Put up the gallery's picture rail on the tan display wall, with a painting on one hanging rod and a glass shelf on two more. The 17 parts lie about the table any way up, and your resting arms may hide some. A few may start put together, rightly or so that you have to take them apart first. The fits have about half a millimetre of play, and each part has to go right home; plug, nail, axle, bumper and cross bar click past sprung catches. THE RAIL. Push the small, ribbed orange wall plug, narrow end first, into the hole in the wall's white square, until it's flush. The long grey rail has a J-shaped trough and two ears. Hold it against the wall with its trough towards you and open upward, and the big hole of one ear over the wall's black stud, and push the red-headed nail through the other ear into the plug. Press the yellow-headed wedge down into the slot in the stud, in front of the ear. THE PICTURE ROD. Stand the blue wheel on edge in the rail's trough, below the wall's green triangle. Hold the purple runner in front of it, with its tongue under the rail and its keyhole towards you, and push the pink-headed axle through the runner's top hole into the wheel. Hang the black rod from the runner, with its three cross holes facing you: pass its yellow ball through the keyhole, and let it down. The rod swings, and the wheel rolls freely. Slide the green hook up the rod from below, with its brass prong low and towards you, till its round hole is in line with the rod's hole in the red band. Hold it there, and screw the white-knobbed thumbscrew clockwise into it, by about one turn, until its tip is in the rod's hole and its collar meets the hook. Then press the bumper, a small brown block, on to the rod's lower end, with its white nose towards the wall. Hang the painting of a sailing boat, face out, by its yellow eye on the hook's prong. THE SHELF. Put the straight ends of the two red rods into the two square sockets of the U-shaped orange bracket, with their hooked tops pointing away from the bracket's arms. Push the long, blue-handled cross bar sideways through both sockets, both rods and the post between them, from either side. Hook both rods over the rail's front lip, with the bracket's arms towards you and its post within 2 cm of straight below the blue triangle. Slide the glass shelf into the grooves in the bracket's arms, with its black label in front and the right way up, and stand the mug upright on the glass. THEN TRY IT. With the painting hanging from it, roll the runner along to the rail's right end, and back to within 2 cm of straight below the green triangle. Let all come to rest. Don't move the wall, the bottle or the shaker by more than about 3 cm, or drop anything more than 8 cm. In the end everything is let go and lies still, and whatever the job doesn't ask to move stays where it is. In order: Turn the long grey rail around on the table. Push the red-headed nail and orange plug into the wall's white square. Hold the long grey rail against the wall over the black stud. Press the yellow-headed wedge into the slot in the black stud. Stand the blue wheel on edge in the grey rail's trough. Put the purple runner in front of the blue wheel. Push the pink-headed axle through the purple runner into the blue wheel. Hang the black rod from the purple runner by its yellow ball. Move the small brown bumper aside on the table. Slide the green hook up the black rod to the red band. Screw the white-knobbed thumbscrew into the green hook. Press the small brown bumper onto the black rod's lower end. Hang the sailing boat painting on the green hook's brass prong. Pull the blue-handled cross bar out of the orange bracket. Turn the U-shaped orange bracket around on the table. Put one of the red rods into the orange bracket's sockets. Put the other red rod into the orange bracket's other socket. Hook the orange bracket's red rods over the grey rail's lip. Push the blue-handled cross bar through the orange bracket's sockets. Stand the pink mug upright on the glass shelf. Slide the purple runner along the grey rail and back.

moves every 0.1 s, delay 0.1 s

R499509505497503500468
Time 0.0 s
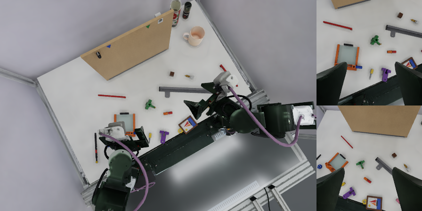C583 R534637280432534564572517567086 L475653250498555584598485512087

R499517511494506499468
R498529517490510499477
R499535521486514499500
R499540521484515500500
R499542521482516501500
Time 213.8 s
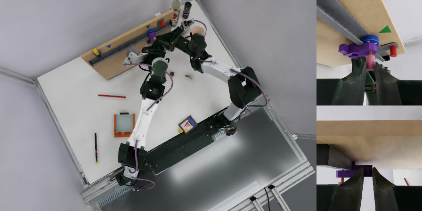C583 R501679355416499554499600500014 L499665344475512596544413523015

L499500502
hold
hold
hold
hold
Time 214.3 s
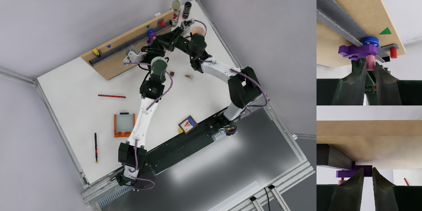C583 R501679355416499554499600500014 L498665345475512596544413523015

hold
L499500502
L499500503
L498500504
L497500504
L497500505501499499490
L497500505
L498500503
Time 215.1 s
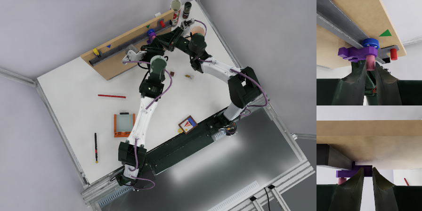C583 R501679355416499554499600500014 L498665346475513596544413523015

L498500502
L498500502
L498500502
L498500502
L498500502
L499500502
L499500502
L499500502
L499500502
L499500502
L499500502
L499500502
R501500500500500501522 L500500501
R501500500500500501522 L500500500500500500490
R500500500500500501520 L500500500500500500522
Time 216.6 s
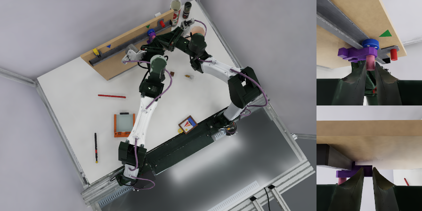C583 R501679355416499554499600500023 L498665346475513596544413523015

L500500500500500500522
L500500500500500500520
R501498499 L501497498
L503494496
L504493496
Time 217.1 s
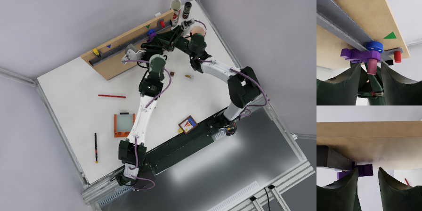C583 R501679355416498554498600500035 L497667347474513596544414524036

L504494496
R509502493 L503494497
R518503487 L503494497
R526504482 L506493490
R532498479 L508493483
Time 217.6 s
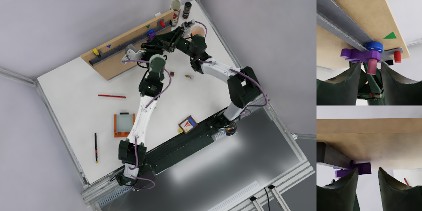C583 R504682354416500555499600498035 L497667347474513596544414524036

R524489483 L509491471
R514489487 L511490461
R505491490502497500500 L509489454
R503496491500497500500 L505489452502497499500
R503497491 L500494465501496499500
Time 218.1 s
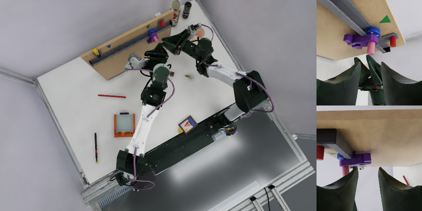C583 R509680351417498556498600500035 L502664334477514596546414523036

R503497492 L488501471499494499500
R503497493 L478510474497493499500
R503498496 L465522477493492498500
R502500498 L455524482492490498500
R501504500 L451521489492490498500
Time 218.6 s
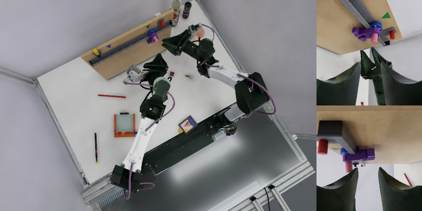C583 R510678349416497554497600501035 L497663324473515595543413526036

R500506501 L449528491491489498500
R500505501 L451533491489490498500
R500504501 L452535491488491497500
R500503501 L463530492490494498500
R500503501 L464529489490494497500
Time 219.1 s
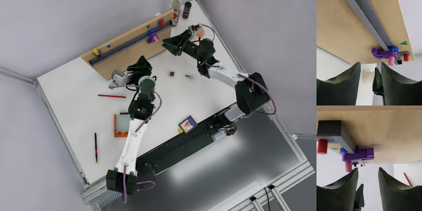C583 R510678349416498554497600500035 L480667323462522590537414536036

R500502501 L464530487490494497500
L459532485489493496500
L465528487490494496500
L465529485490494496500
L466530482490494495500
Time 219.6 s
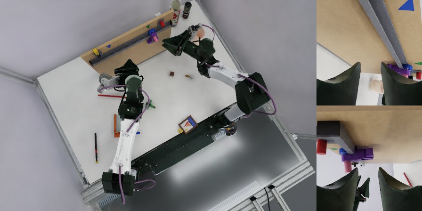C583 R510679349416498554498600500035 L466673321456529585530416545036

L460532479489493495500
L466528482490493495500
L467528480490493495500
L468530478490493494500
L462533474489492493500
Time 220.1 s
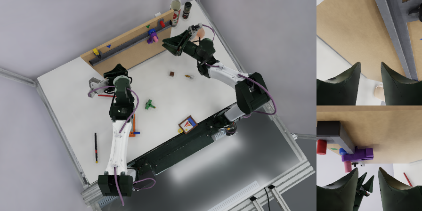C583 R510679349416498554498600500035 L454678317451537579522418552036

L468529477491493494500
L469529475491493494500
L471531474490493493500
L466533470489491492500
L471529474491492493500
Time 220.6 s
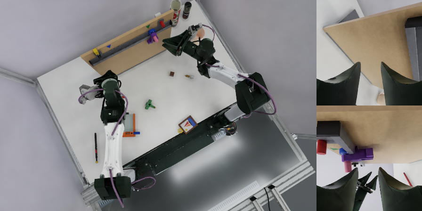C583 R510679349416498554498600500035 L439685310446546570511421560036

L473530470491492492500
L474531468491492492500
L469532463490490491500
L474528469491491492500
L477529467491491491500
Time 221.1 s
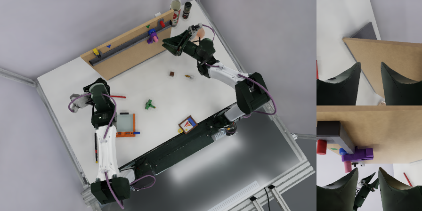C583 R510679349416498554498600500035 L427690302441554561498424565036

L479531465491491490500
L474533459490489489500
L478529464491491491500
L481529463491491490500
L483530460491490489500
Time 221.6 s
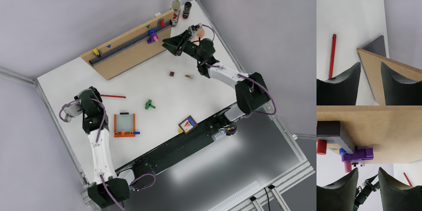C583 R510679349416498554498600500035 L418695293440561551485428568036

L480533454491488488500
L484529461492490490500
L487530459492490489500
L489529458492490488500
L486532451492487486500
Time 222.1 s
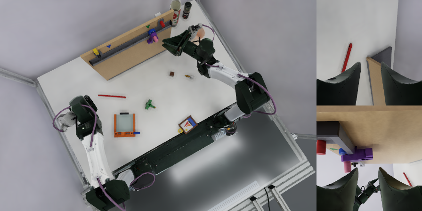C583 R510679349416498554498600499035 L410700283440568542471433568036

L490527459492489489500
L494528458492489488500
L496529457493489487500
L494531450493487485500
L493532444492484484500
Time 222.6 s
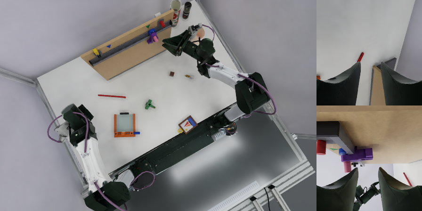C583 R510679349416498554498600499035 L404705271443576532456439566036

L497532444493484483500
L502531449493486484500
L505531446493485483500
L507530446494484482500
L509528451494485483500
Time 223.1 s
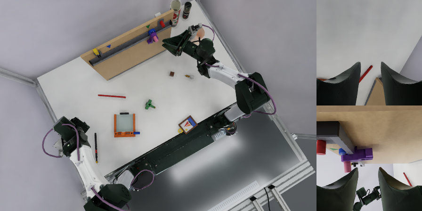C583 R510679349416498554498600499035 L398711253449584518435449556036

L512528449495484482500
L516528448495483481500
L517526453495485483500
L519526451496483482500
L522526451496482480500
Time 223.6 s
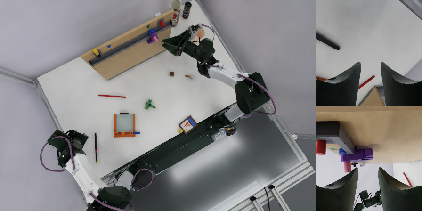C583 R510679349416498554498600499035 L397716239458590509420458544036

L522524457497485482500
L526524455497483481500
L530524455498482480500
L534524451498479478500
L537524449499477476500
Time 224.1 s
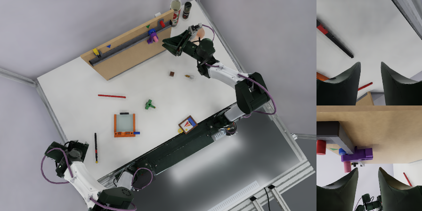C583 R510679349416498554498600499035 L399720224471596502407471523036

L534520463498483480500
L536520469499485480500
L536519473499486481500
L535519473499486482500
L534521475499487483500
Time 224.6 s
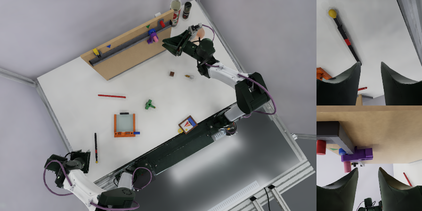C583 R510679349416498554498600499035 L403723214482598499402482506036

L532520481500489484500
L530520483500491485500
L528519486499492486500
L526519488499494487500
L526519490499495488500
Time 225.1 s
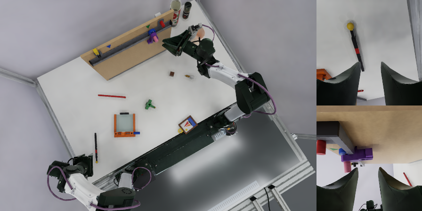C583 R510679349416498554498600499035 L407726209489599499401489496036

L524520490499495488500
L522521491499496489500
L520518493499496490500
L519517493498497490500
L519515494498497490500
